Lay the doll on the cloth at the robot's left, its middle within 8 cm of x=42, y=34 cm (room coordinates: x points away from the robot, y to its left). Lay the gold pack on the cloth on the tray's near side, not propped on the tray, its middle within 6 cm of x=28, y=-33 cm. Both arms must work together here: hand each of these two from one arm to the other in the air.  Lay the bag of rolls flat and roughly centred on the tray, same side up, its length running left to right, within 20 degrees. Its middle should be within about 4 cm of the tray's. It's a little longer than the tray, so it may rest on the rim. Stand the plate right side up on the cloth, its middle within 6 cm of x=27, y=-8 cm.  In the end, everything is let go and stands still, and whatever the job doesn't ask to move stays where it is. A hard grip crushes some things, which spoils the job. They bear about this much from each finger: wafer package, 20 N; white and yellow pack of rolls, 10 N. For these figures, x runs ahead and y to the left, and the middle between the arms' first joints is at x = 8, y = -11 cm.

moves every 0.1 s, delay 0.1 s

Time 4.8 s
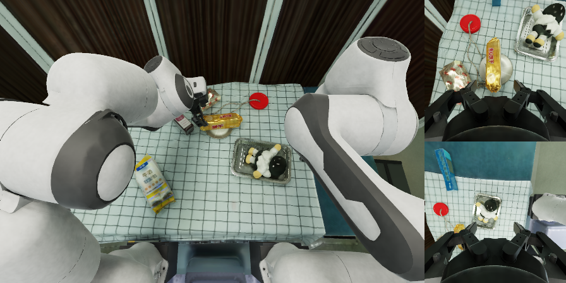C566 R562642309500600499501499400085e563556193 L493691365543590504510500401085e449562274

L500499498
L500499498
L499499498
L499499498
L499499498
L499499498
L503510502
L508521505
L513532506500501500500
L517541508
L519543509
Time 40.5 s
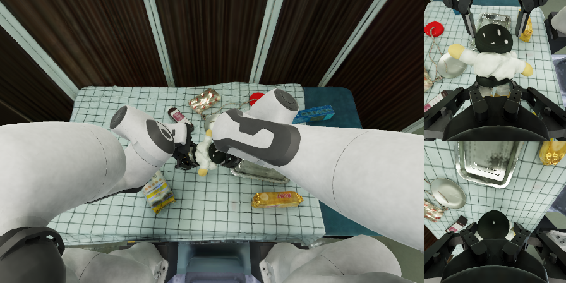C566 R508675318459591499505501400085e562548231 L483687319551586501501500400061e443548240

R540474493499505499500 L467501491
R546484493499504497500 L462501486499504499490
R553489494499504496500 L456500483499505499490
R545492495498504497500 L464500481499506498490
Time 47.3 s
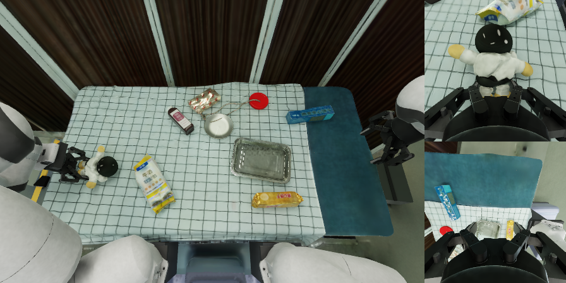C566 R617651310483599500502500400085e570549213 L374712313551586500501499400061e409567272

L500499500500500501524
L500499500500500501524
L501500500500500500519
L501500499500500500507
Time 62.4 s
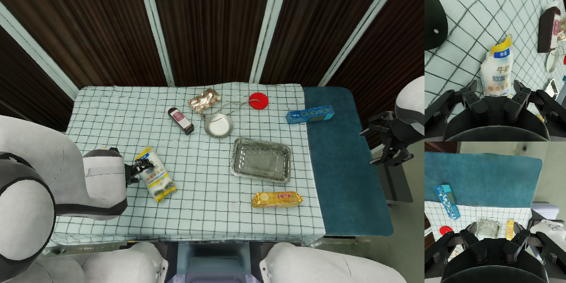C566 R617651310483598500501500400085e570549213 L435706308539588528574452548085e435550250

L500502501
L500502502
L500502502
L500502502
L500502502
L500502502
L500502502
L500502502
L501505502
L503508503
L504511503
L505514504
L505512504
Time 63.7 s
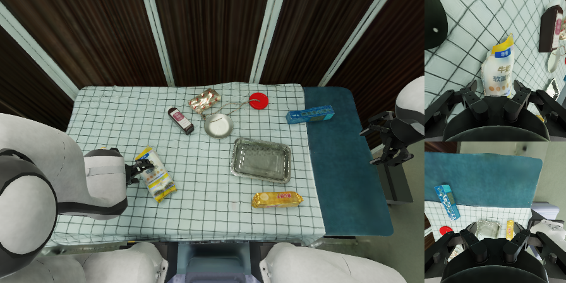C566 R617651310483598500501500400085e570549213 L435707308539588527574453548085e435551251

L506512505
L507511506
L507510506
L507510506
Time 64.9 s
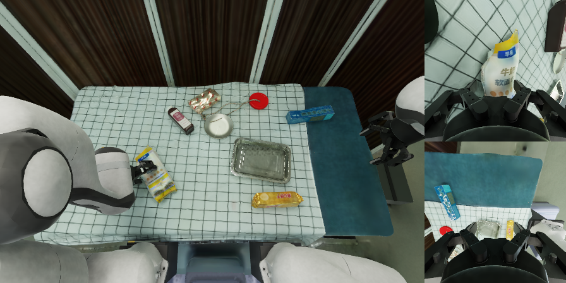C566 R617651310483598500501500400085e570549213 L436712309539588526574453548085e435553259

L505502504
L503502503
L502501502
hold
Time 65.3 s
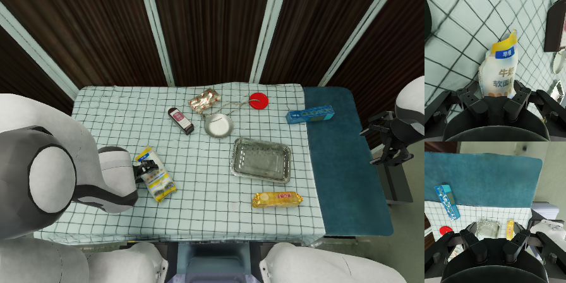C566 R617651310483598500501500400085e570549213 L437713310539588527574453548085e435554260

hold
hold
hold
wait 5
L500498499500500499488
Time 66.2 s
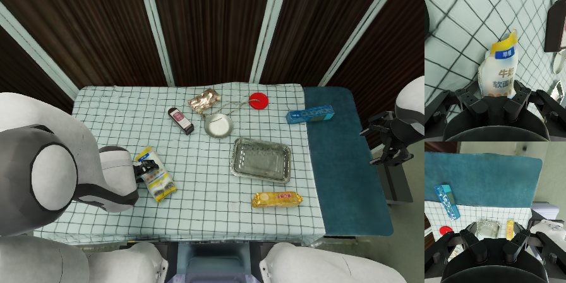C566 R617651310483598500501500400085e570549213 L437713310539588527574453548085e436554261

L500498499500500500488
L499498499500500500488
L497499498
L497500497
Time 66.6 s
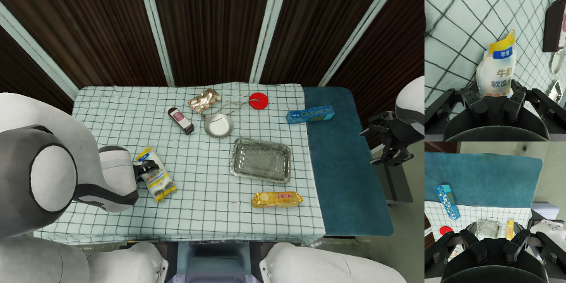C566 R617651310483598500501500400085e570549213 L438713311540588527574452548073e436554261

L497500497
L497500497
L497500497
L497500497
L497500497
L497500497
L497500497499500501493
L497500497499500501493
L497500497499500501493
L499500498
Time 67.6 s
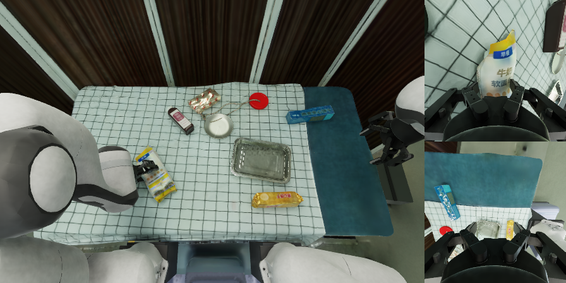C566 R617651310483598500501500400085e570549213 L437713310539588528574452548066e435554260

L499501498
L499501498
L500501498
L500501498
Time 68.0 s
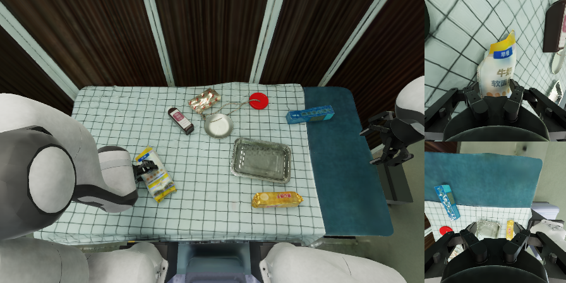C566 R617651310483598500501500400085e570549213 L437712310539588527574452548066e435554260

L500501498
hold
hold
L501499499497500503500
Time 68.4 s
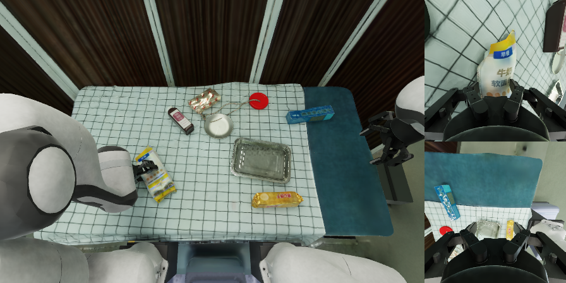C566 R617651310483598500501500400085e570549213 L437712310539588527574452548066e436554260

L501498499495500506500
L504495501492500512500
L507493502490500516500
L510492503488501519500
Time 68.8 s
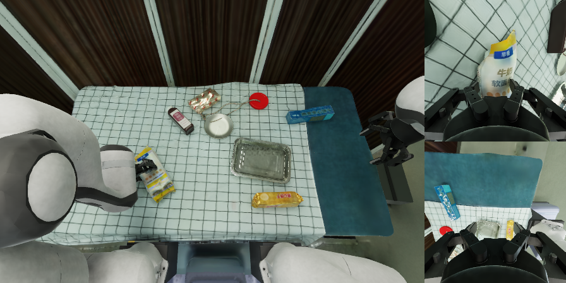C566 R617651310483598500501500400085e570549213 L436711310531593521578463551066e438553258

L513491503487501520500
L515492502487500520500
L516492501487500520500
L517492500486499522500
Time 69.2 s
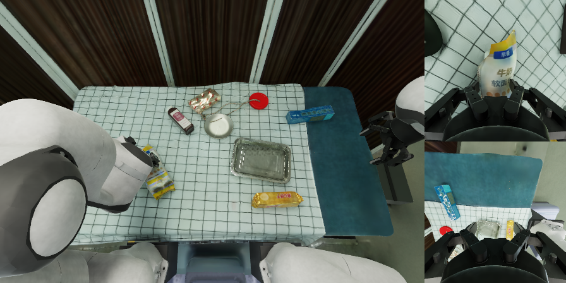C566 R617651310483598500501500400085e570549213 L437709313512599509583485553066e441552256

L517492499484499524500e498496488
L518491499482499527500e503498494
L519490498480499531500
L517490499478499535500
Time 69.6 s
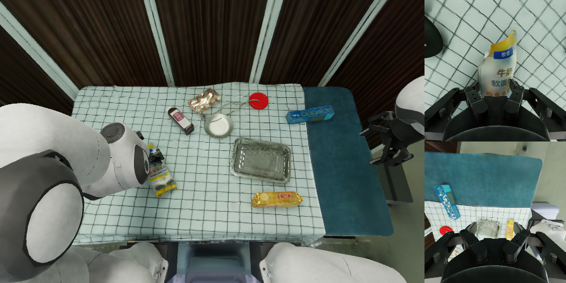C566 R617651310483598500501500400085e570549213 L440708314503600502585496553066e441552254

L512490502477499538500e525508518
L507491507478499540500e533513528
L504494512480499537500
L506499517483500531500
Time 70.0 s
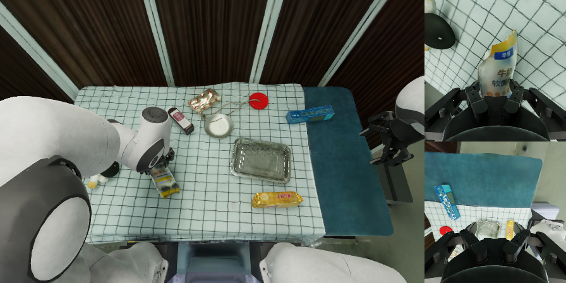C566 R617651310483598500501500400085e570549213 L446703312470594481579535550066e446553256

L507504517483500527500
L507505516483499525500
L509503515483499525500
L512503515483499525500
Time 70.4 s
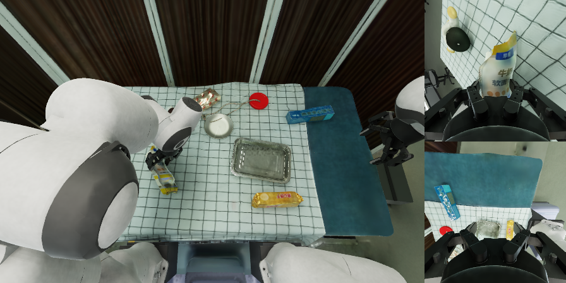C566 R617651310483598500501500400085e570549213 L447702315448580468567560543066e456559265

L514503514483500524500
L517504513483500524500
L517505512485499522500
L516506510488499517500
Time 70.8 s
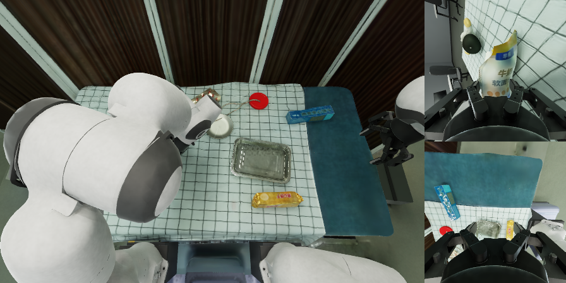C566 R617651310483598500501500400085e570549213 L449702318433563460553578534066e465567274

L516505509491499510500
L516504507494498505500
L517503507496498502500
L518502506497498500500
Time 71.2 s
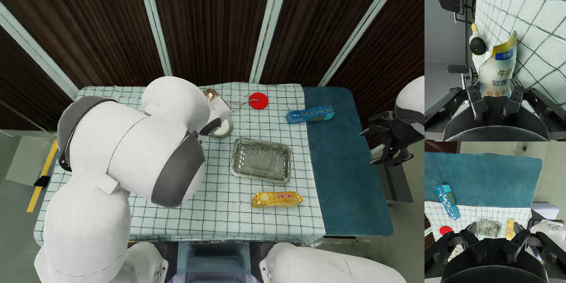C566 R617651310483598500501500400085e570549213 L451702320426551456543586528066e472575280

L518502505497498499500
L517503502497498499500
L516503500497498499500
L515503498497498499500
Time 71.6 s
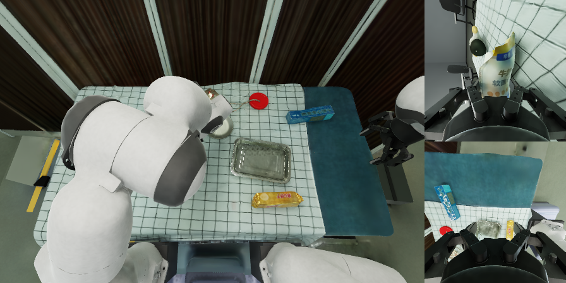C566 R617651310483598500501500400085e570549213 L452702322426552457543586529066e472575280

L514503497496498499500
L514503497496498499500
L514503497496498499500
L513503497497498499500
L510503496497498499500
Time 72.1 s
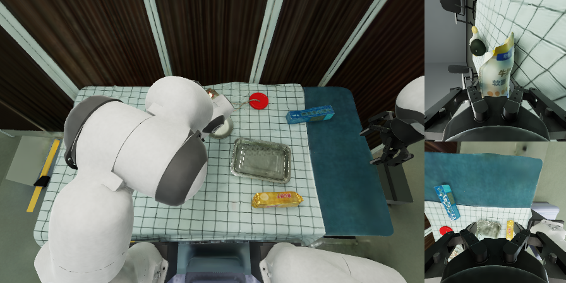C566 R617651310483598500501500400085e570549213 L454702322426551456542586528066e473576281

L506503497498498499500
L503502497
L501502498
hold
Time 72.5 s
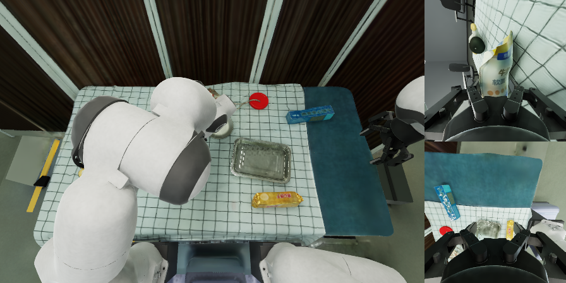C566 R617651310483598500501500400085e570549213 L455703322427550454542586527066e474578281

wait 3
L498500500
L498500500
L498500500
L498500500
L498500500
L498500500500501500519
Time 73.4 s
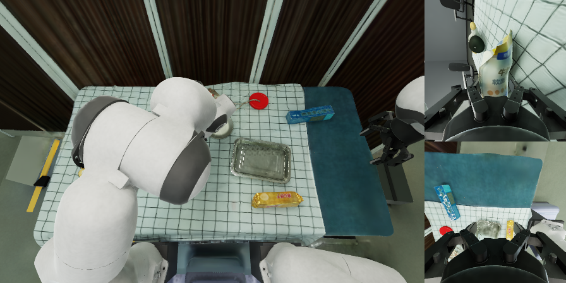C566 R617651310483598500501500400085e570549213 L456703322427550453542586527066e474578281

L498500500500501500519
L498500500500501500519
L498499500500501500507
L499497500
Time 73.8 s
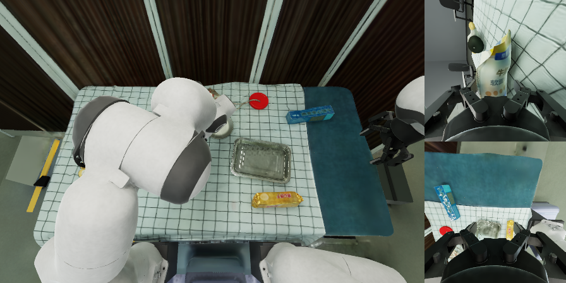C566 R617651310483598500501500400085e570549213 L455704321427551453543586527085e474578281

L499496500
L499496500
L500496500
L500496500
L500496500
L499496500
L499496500503501495500
L498495499507503489500
L496494499510504484500
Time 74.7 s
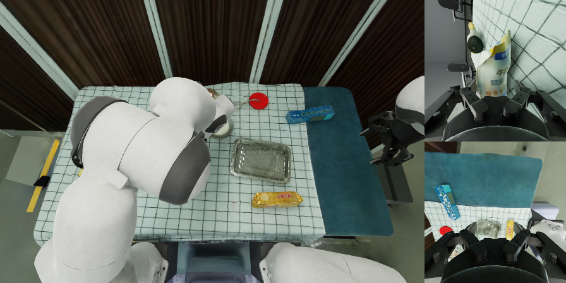C566 R617651310483598500501500400085e570549213 L456703322428553455545585528085e473576280

L495492497512504480500
L493491496513504478500
L492491496514504477500
L492493496514503477500
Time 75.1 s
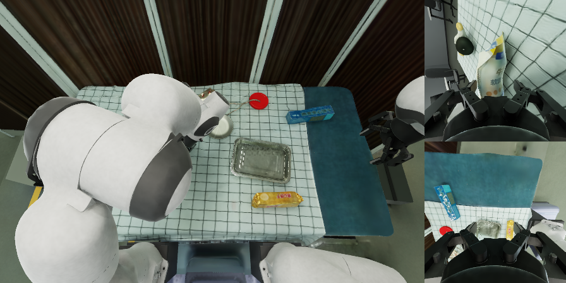C566 R617651310483598500501500400085e570549213 L456703322439571464562570535085e466567273

L492495496514503478500
L493497497514503478500
L494498497514503478500
L495499498513502478500
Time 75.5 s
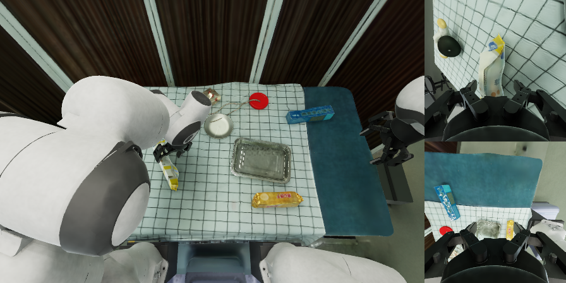C566 R617651310483598500501500400085e570549213 L456702322458588478578548541085e455557263

L496499498512502477500
L497500498512501477500
L498500499512500476500
L498500499511500478500
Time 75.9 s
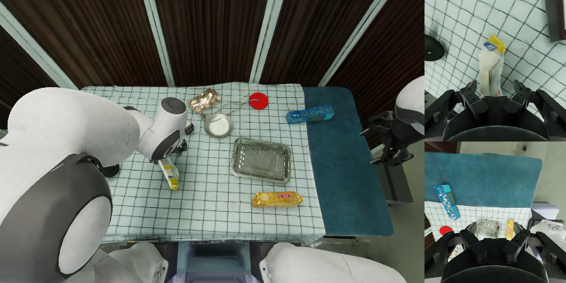C566 R617651310483598500501500400085e570549213 L455703321480598491588522542085e447553256

L497499500510500480500
L497498500507499488500
L498498501504499494500
L501497503502498497500
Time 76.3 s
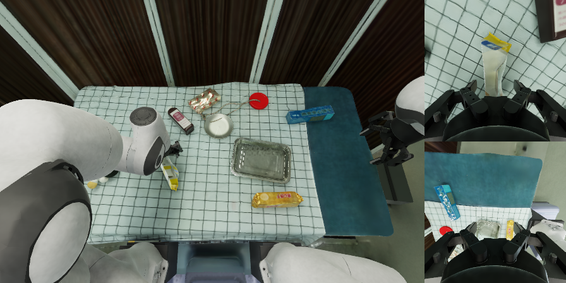C566 R617651310483598500501500400085e570549213 L454704320498600500591502542085e444551253

L503497505
L503498505
L502498504
L501499504
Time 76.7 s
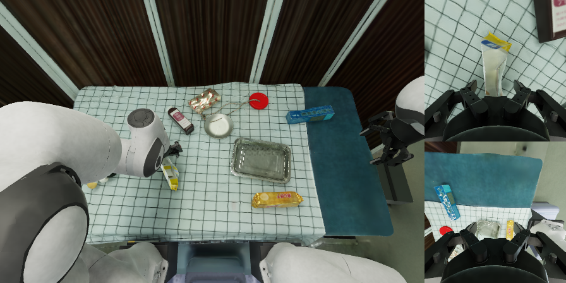C566 R617651310483598500501500400085e570549213 L455703320500600501590499543085e443551252

L499499504
L499499503
L500499503
L501500502
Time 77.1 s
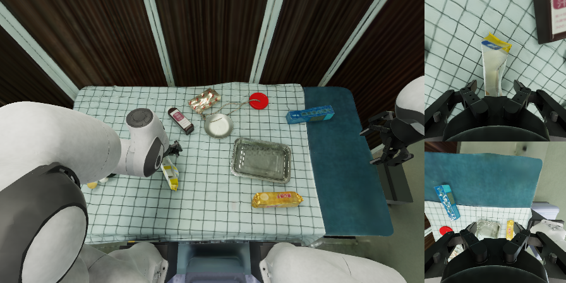C566 R617651310483598500501500400085e570549213 L454703321501600502590499544085e443551252

L501500502
hold
hold
hold
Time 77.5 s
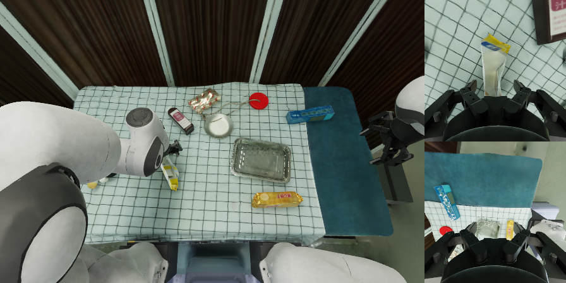C566 R617651310483598500501500400085e570549213 L455703321501600502590498544085e443551252

hold
hold
L500501499499500501464
L500501499499500501464
L500501499499500501464
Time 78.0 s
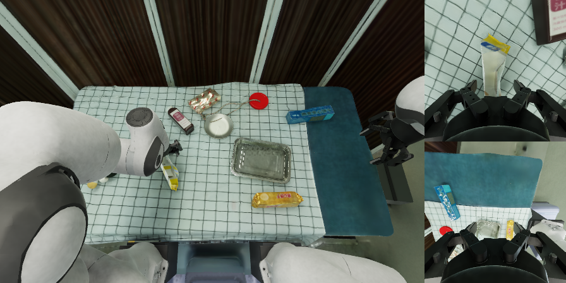C566 R617651310483598500501500400085e570549213 L455703321501600502590498544070e443551252

L500501500499500501479
L500501500499500501494
hold
hold
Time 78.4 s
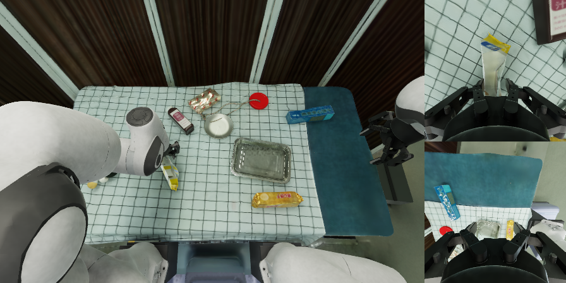C566 R617651310483598500501500400085e570549213 L455703321501600501590499544048e443551252

hold
hold
hold
hold
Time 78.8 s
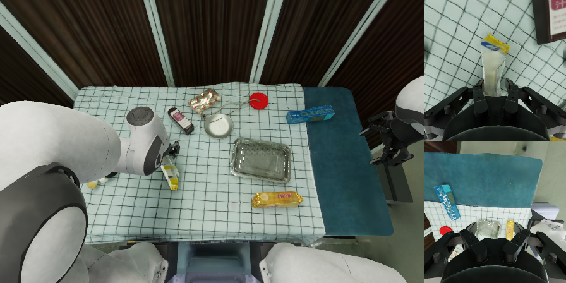C566 R617651310483598500501500400085e570549213 L455703321500600501590499543048e443551252

hold
L499501500500500500494
L499501500500500500494
L499500501500500500494
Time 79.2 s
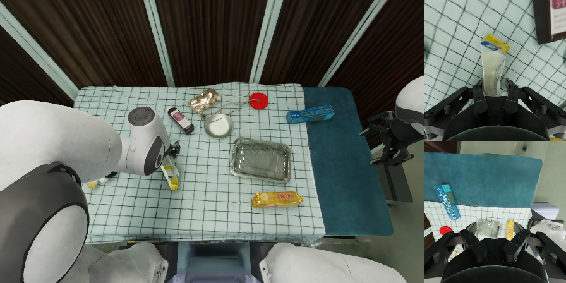C566 R617651310483598500501500400085e570549213 L455703321500600501590500544043e443551252

hold
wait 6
L500487500
L500473499
L503456499500501499500
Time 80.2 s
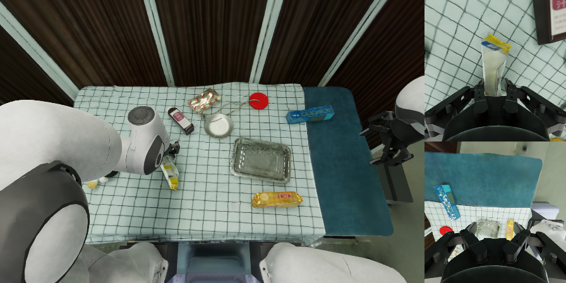C566 R617651310483598500501500400085e570549213 L454703321499600500590501543042e443551251

L507441499501502497500
L519439498500508494500
L529442496499514492500
L538459494497520490500
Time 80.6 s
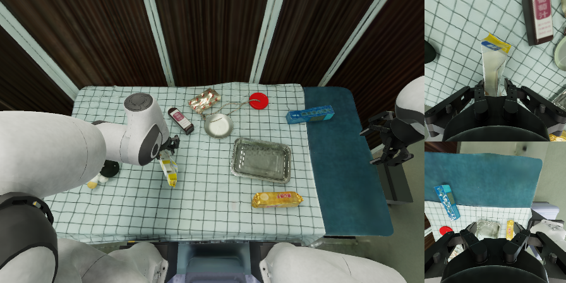C566 R617651310483598500501500400085e570549213 L457691323500600498592501540042e439549243

L544474494496523488500
L547487494494524487500
L547495496494524487500
L546498498493524487500
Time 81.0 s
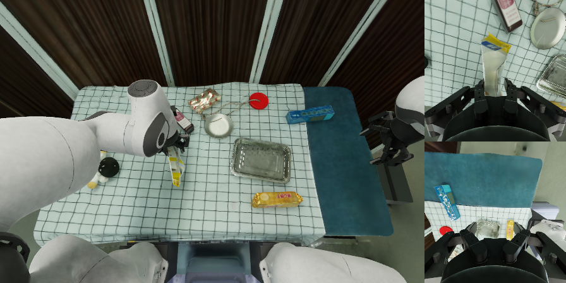C566 R617651310483598500501500400085e570549213 L470682321509599491599492515042e438548238

L546500501493524488500
L546501502493525488500
L547500503493525487500
L548500503493525487500
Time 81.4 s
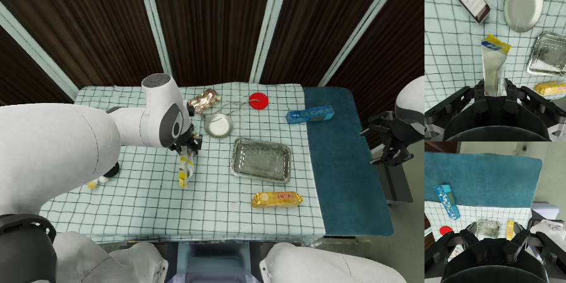C566 R617651310483598500501500400085e570549213 L481682320514597482599484494042e442549243

L549499502493524487500
L550499502493524487500
L551499501493524486500
L552499501493524486500
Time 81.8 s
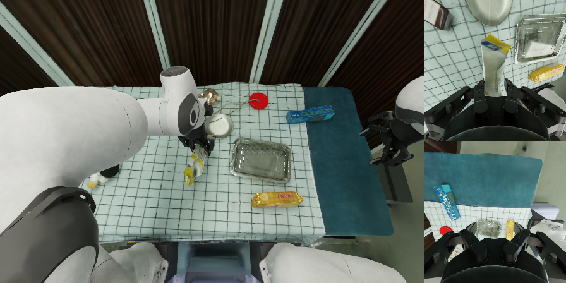C566 R617651310483598500501500400085e570549213 L494683320518594470591473469042e450552252

L552498501493524486500
L552498501492524486500
L553497502492524485500
L554497502492524485500
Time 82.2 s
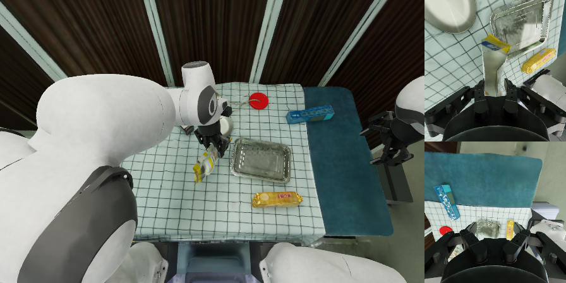C566 R617651310483598500501500400085e570549213 L505683320517590460580463452042e456555258

L554497502492524485500
L554497501492524485500
L554497501492524484500
L554496501491524484500
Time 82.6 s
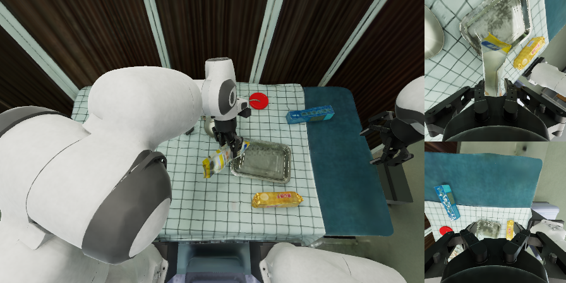C566 R617651310483598500501500400085e570549213 L517684320513585450561453437042e464561266

L554495501491524484500
L554494502491523484500
L553494503491524484500
L552494503491524484500
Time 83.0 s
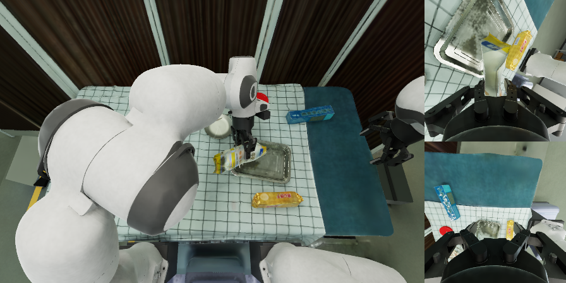C566 R617651310483598500501500400085e570549213 L532685319507579439536441428042e472570274

L550494504491524485500
L536494505493518488500
L532496506494517489500
L528497506494516489500
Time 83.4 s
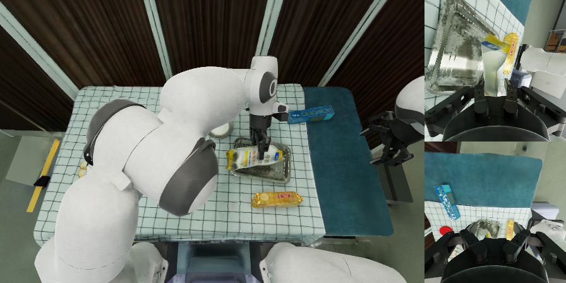C566 R617651310483598500501500400085e570549213 L543686319502575433518434427042e478579280

L526496505494515490500
L523495504495512491500
L518498504497509492500
L513499503497506493500
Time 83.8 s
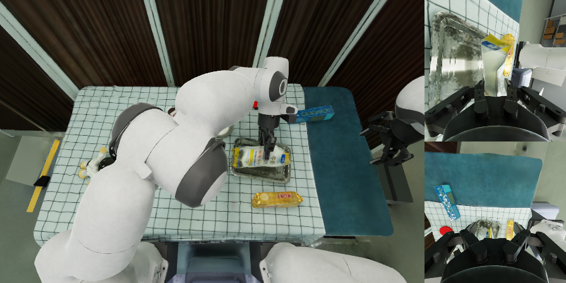C566 R617651310483598500501500400085e570549213 L550689320497572430505430428042e482588284

L509498503498505493500
L508497502498504493500
L508496501498504494500
L509496501498504494500
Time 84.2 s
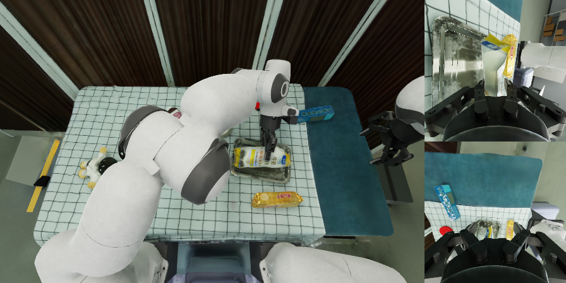C566 R617651310483598500501500400085e570549213 L550692320496571430503430429042e484592285

L509497501498504494500
L508494500498504494500
L507492500498503494500
L506489500498503494500
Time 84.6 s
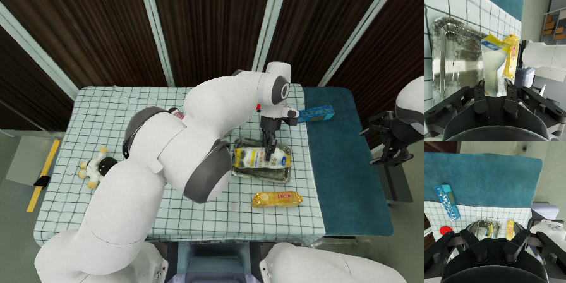C566 R617651310483598500501500400085e570549213 L551694320496571430502430429042e484594286

L506487501498503494500
L506486501498503494500
L506487501498502495500
L505489500499501495500
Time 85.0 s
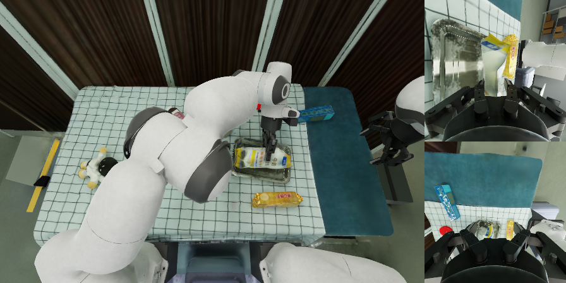C566 R617651310483598500501500400085e570549213 L552693320496571429499429429042e484594286

L502492501499500497500
L500496500
L499497499
L499498498
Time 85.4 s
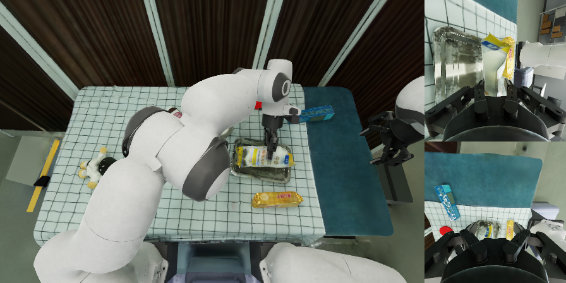C566 R617651310483598500501500400085e570549213 L553691321497570429496429430042e484594287

L500499498
L500499498
L500499498
L499499498
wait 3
L499500498
L499500498
hold
hold
